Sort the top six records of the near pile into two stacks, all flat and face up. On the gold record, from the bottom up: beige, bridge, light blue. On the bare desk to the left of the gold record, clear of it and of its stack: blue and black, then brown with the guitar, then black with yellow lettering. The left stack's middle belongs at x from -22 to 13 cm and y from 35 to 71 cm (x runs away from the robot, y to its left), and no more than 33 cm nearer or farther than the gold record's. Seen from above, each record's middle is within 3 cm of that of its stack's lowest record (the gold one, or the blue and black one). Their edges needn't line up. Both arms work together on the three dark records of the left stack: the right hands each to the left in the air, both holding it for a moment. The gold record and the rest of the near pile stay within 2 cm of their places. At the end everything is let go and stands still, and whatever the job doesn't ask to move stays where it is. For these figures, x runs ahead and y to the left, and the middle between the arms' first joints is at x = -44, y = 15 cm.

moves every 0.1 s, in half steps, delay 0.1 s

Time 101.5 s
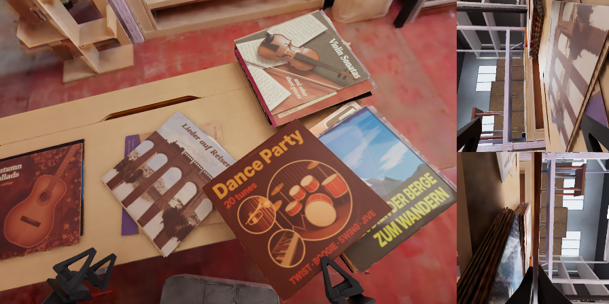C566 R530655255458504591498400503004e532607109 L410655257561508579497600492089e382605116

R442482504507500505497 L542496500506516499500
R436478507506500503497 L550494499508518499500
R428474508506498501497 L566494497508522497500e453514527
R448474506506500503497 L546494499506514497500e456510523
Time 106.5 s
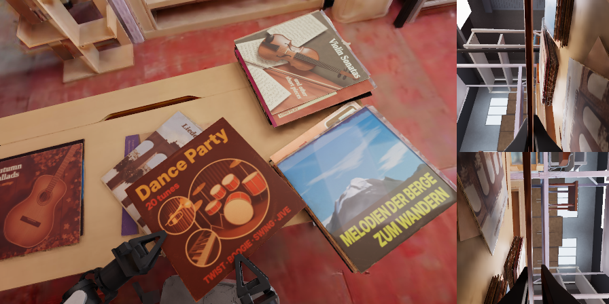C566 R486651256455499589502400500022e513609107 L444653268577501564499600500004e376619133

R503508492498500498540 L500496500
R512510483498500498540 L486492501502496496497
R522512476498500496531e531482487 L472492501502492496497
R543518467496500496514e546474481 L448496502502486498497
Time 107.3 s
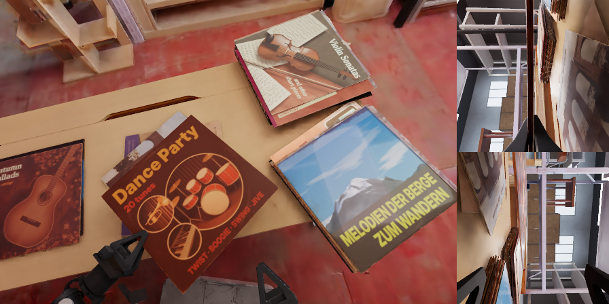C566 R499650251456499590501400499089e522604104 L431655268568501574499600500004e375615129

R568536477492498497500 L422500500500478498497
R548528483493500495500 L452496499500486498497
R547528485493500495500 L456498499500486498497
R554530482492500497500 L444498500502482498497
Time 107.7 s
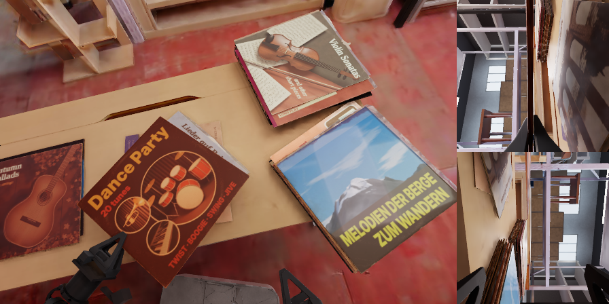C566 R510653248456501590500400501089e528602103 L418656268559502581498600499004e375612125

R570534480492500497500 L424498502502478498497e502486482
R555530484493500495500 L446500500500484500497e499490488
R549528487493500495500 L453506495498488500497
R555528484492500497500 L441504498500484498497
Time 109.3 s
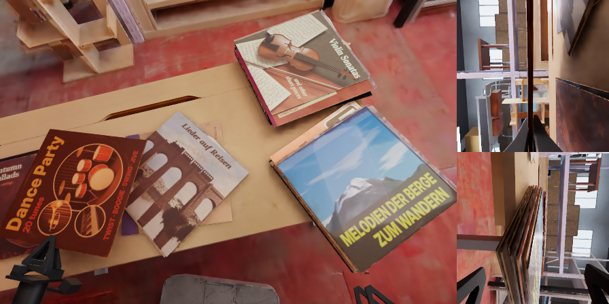C566 R553667240459512590496401512089e539601107 L370659267515503599498600497004e386609119

R567528509494500497500e529514527 L426498506502478498497
R549524505494502497500e516510518 L442496504502484500497
R544522517496504496500 L450500505500486500497
R547524529 L444502504500484500497
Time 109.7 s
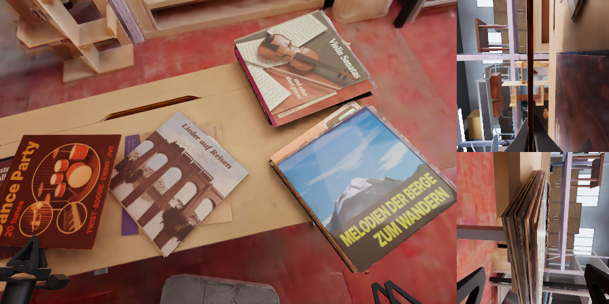C566 R564669242460513591496401512089e543604112 L358659267503503600499600497004e389610120

R557530540496502498500 L424502504502478500497
R541520530 L442496504502484502497
R534516535e536506534 L450500505502486500497
R537522540496502498500e542506540 L444502506500484498497
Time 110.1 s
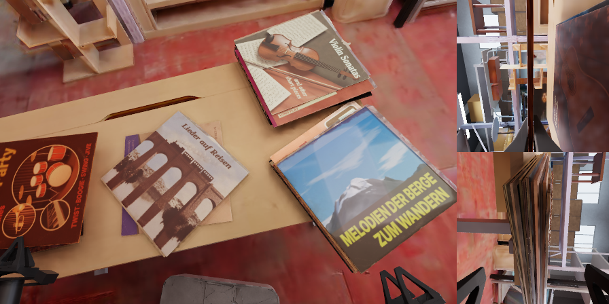C566 R571672249461513591497401512089e548608119 L347660267491504600499600496004e390612122

R543526546495502494500 L432504505500480498497
R534514557 L440504504498482500497
R518512554 L460508506496488500497e489508509
R511510547e532504535 L475512507494494499497e487504507
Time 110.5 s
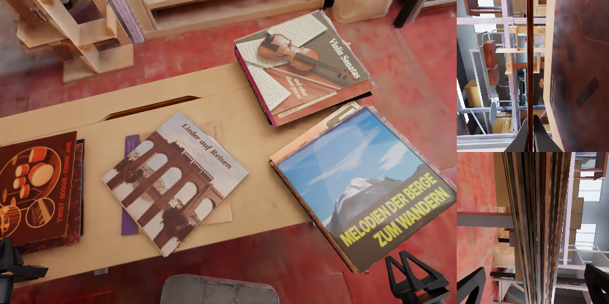C566 R577674258463513592496401513089e553610126 L336662267480506598501600494004e391614125

R506510538e533496527 L486512503494498499497
R507510527496500496500 L492508505
R510510521 L497502506498500500497
R504508520 L497502508
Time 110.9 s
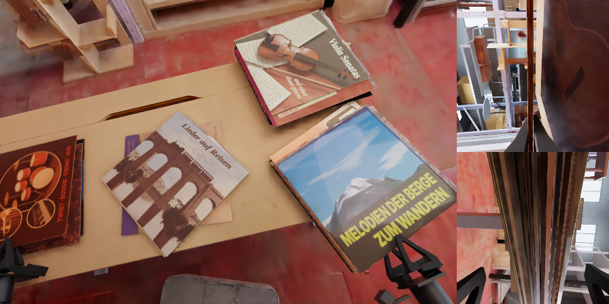C566 R576675266462513592496401513089e558611132 L334666267478511597502599489004e390615125

R503510514e521492512 L497500508498500500497
R505512508e525488509 L499498508
R503512506494498497500 L499498508498502500497
R511508509 L499498506
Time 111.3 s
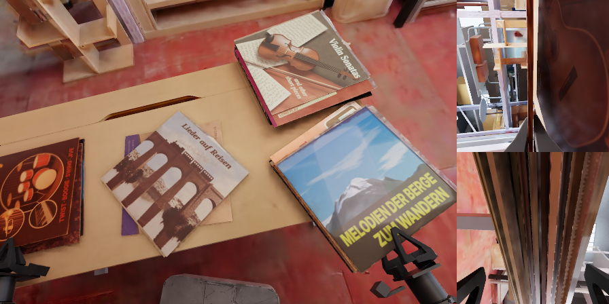C566 R575675269462513592497401513089e560611134 L334667267478513597503599487004e390615125

R507508511 L499500506498502500497
R505508508 L499496506
R506508499 L499496506
R505512493 L499494506
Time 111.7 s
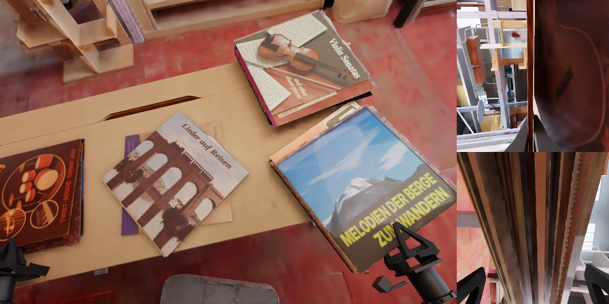C566 R576674272463513592496401512089e560612136 L334668267478515596503599485004e390615125

R505512493 L499494506
R505512493 L499494506
R505512493 L498494504
R504508496 L500496504
R502504498 L500496502
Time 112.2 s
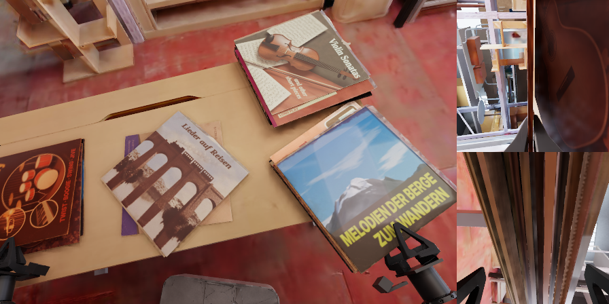C566 R577675271463514592496401513089e560612136 L333668267478515596503599485004e389615126

hold
hold
hold
hold
R500520498 L498500502496500498540
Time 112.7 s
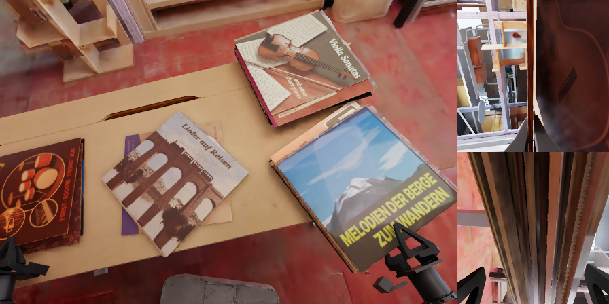C566 R577675271463514592496401514089e560612136 L334667267478514597503599486004e389615126

R498536498 L498502504492500499540
R498548498 L499504506486500498540
R498542504 L496508502484498498540
R505534493 L496506502481498496540
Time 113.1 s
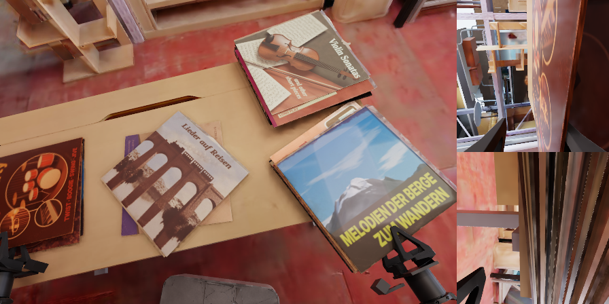C566 R577680271462513592496401512090e560613138 L334667269479519596504598481052e388615126

R510534477e508494499 L496508502479500496531
R507530475494502497500e509490493 L494508505477500496515
R505530475492500497500 L493508507477500496500
R504530479490500497500 L494508505477500496500
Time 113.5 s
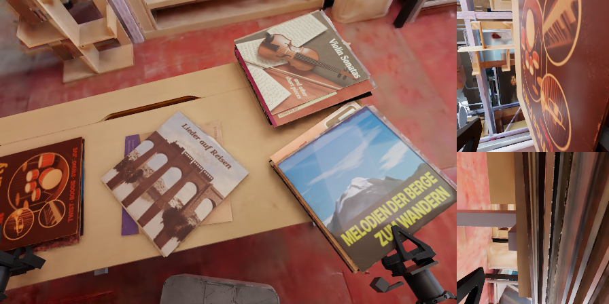C566 R578681271463509592497400509091e561613140 L333667271479532593507595469089e386615126

R500530482490500497500 L494508503477500496500e499506508
R500532482490500497500 L499508488479500496500e508502499
R500532482490500497500 L503506475479498496500
R500530482490500497500 L511512455483500496500
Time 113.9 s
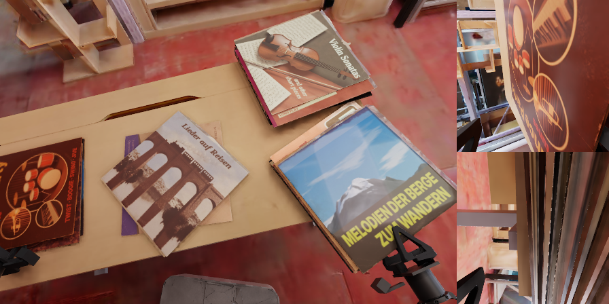C566 R578681271463509592497400509091e561613140 L332666272480544588508590457089e385615126

R500528484492500497500 L512514442487500495500
R503530475492500497500 L517512452496502498500e529478471
R505530469492500497500 L521502474502506500500e528488483
R506528465492500497500 L538484494510512501500
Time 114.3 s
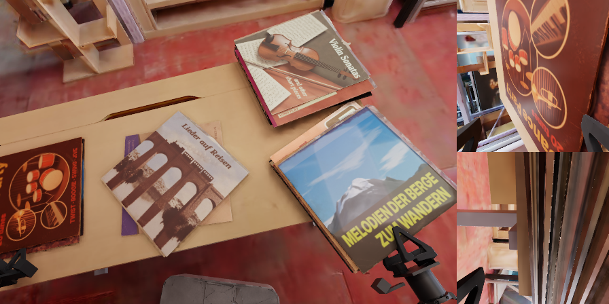C566 R578681270463509592497400509091e562613139 L335666265482546587509589455090e387612122

R506530463490500497500 L551472503516518500500
R506528465490500499500 L559468502518522502500
R506528465492500499500 L558476496516522502500
R504528465492500497500 L542486494510516503500
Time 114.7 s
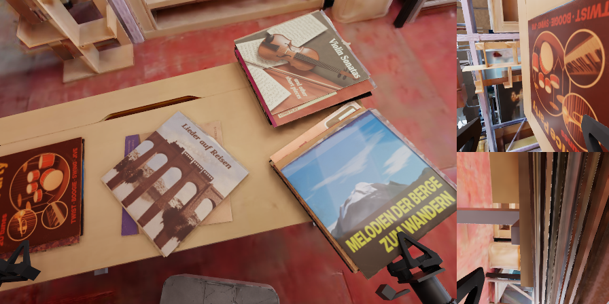C566 R580681267463510592497400509091e563611138 L345656269493530595503595470090e389610120

R506528463492500497500 L530496495506512501500e512496495
R504528463492500497500 L513506493500506502500e518502500
R504528463492500497500 L503514492
R504528465492500497500 L497516492494498499500
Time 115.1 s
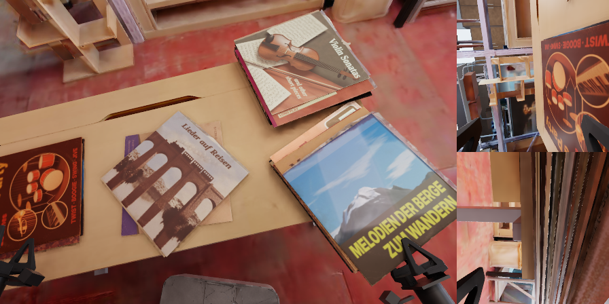C566 R582681264463510592497400509091e563610136 L351653269501524597499597476090e389609119

R504528465492500497500 L497516494494498499500
R504516465492500497500 L499516494494498501500
R503504468492498499500 L499514492
R499486474492498499500 L499512494
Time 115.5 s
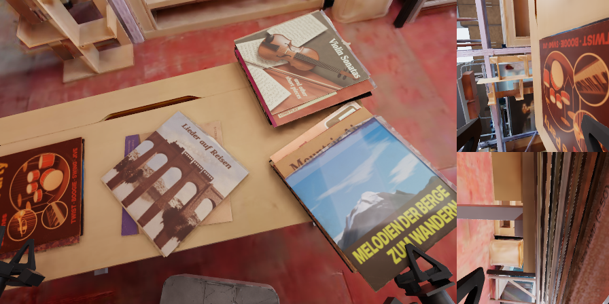C566 R583681260464511593496401510091e563608134 L350653268500525597499597475090e390609119

R494474485 L500508496e514504502
R493468495 L500504498e514504502
R494462505511500505500
R495460511517500506500
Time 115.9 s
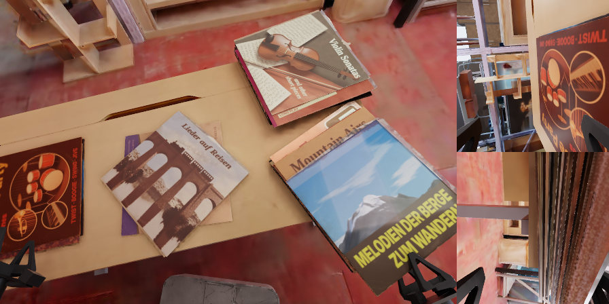C566 R583680255463517592495401516091e564604129 L350654268499526596499596474090e392610119

R495462513517500508500
R495474513511500505500
R497476512513500505500
R497472512515500504500
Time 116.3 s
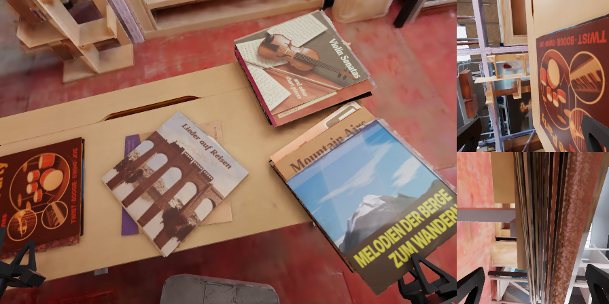C566 R582676256462510592498400510091e564604129 L350654268499526596500596474090e392610119

R497470512515500504500
R497472510513500505500
R497476510513500507500e482516502
R495482509509500505500e482516502
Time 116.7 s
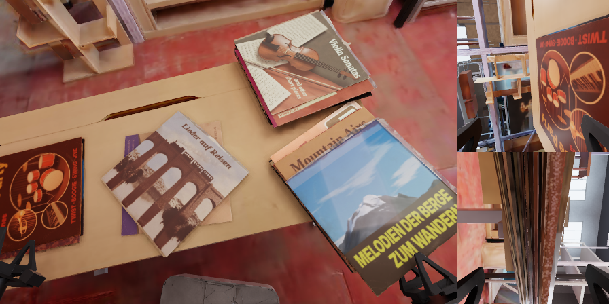C566 R582672256462503592500400503091e563605129 L350654268499526596499596474090e392610119

R497486510506502503500
R497488508
R497488508
R497488506
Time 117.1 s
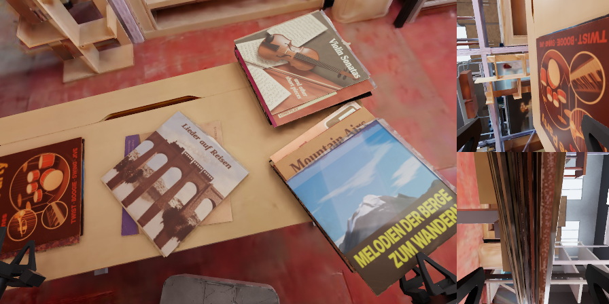C566 R582672257462501593501400502091e562606129 L350654268499526596499596474090e392610119

R497488506
R496492504
R498494504
R500494504
hold
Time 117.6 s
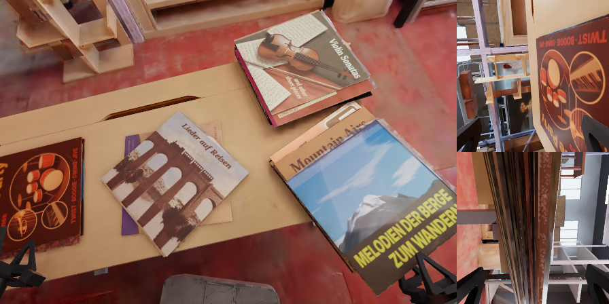C566 R582671257462500593501400501091e561607129 L350654268499526596499596474090e392610119

hold
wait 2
R506500497
R512500495
R515500494
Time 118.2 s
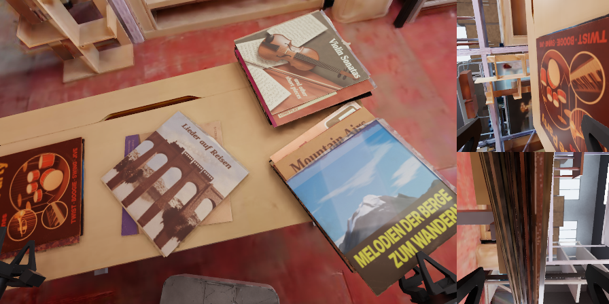C566 R582670257462499593501400500091e561607129 L350654268499526596499596474090e392610119

R517502492
R510502495
R506502497
hold
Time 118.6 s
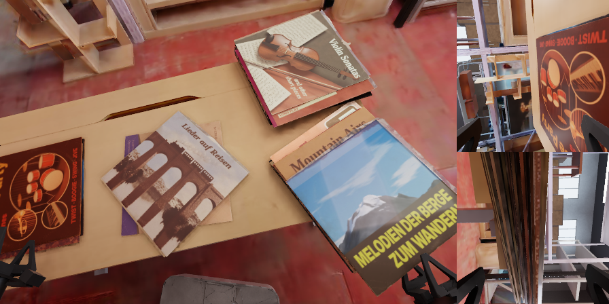C566 R584671256463499593502400500091e562607129 L350654268499526596499596474090e392610119

hold
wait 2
R502500502500500498460
R500500502500500500460
R498500502500500500460
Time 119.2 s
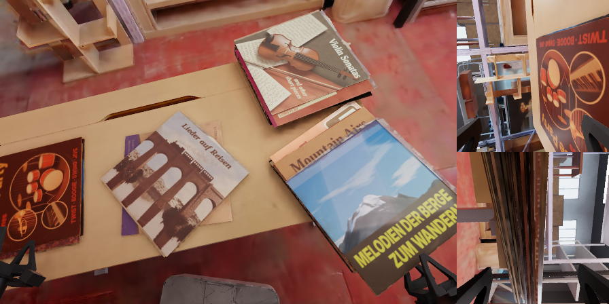C566 R584671256463499593502400500067e562606130 L350654268499526596499596474090e392610119

R500500502500500500460
R500500502500500500460
R500500502500500500476
hold
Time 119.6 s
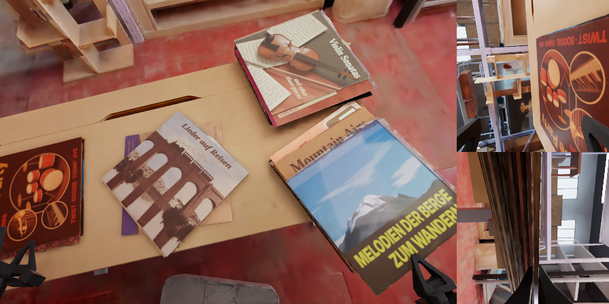C566 R584670256463498593502400499004e562606130 L350654268499526596499596474090e392610119

hold
hold
R500492500
R500482500
R488464499
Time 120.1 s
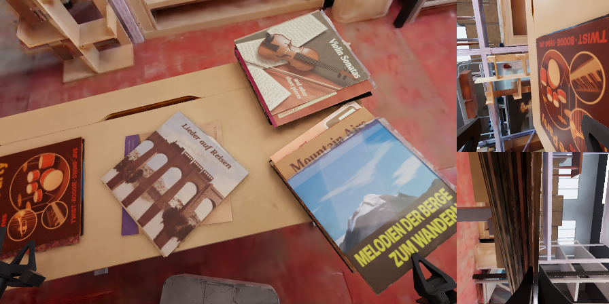C566 R585670257463499593501400500004e562606129 L350654268499526596499596474090e392610119

R478448500
R454446505
R435448509506496503497
R439456511506496503497
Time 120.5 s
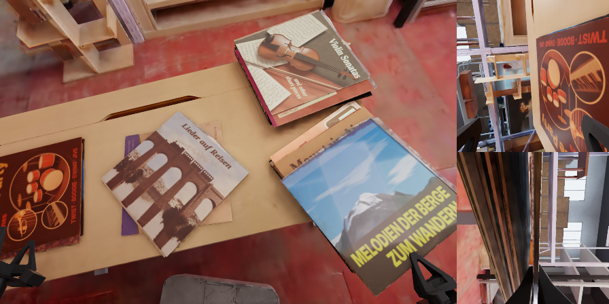C566 R579664257461504592499400504004e562603125 L350654268499526596499596474090e392610119

R439462511506498503497
R435466513506500503497e466512482
R425464514506498503497e460516482
R449470510507498505497
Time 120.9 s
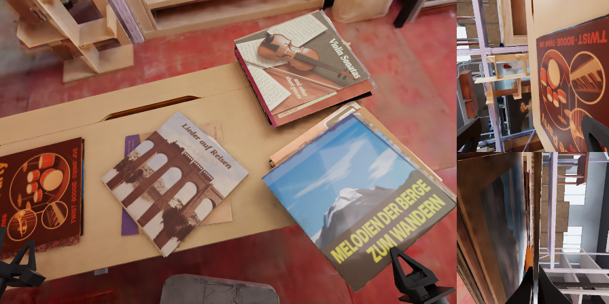C566 R567660260459504591499400504004e558603122 L350654268499526596499596474090e392610119

R451474511506498503497
R441478514506500501497
R424472518508498503497
R447474512509498505497
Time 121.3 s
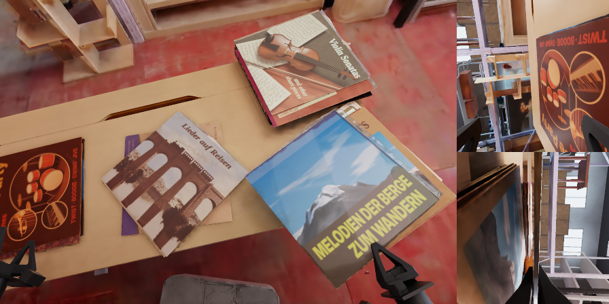C566 R557657262458505591498400504004e554605120 L350654268499526596499596474090e392610119

R449484511506498503497
R443484516e462522498
R428478522508498503497e456526501
R447474516509498505497
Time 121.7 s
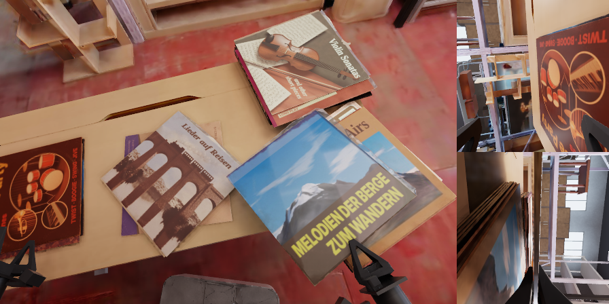C566 R546658264457505590498400505004e550607119 L350654268499526596499596474090e392610119

R447482514506498503497
R443484516506498501497
R428480520506498503497
R448474518509500505497
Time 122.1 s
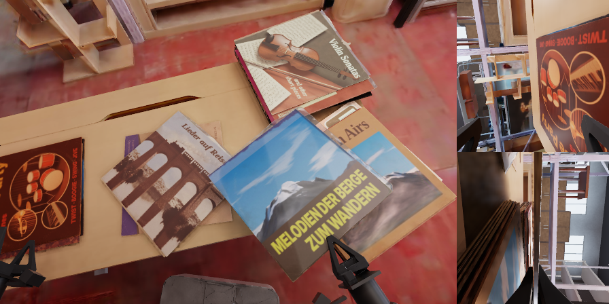C566 R535658266455506589498400505004e545610120 L350654268499526596499596474090e392610119

R447478514508498503497
R439484517506498503497
R428480522506498503497
R450474519509500505497
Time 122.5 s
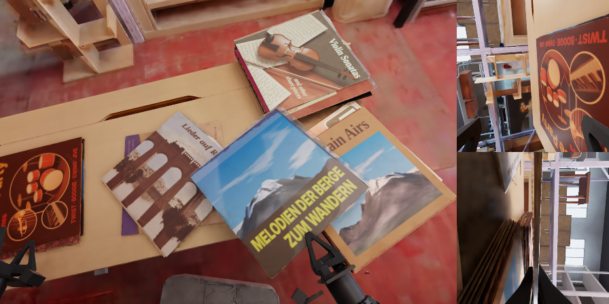C566 R524659268453506588498400506004e541613121 L350654268499526596499596474090e392610119

R447476516508498503497
R441482516506498501497
R428480522506498503497
R448474518509500505497
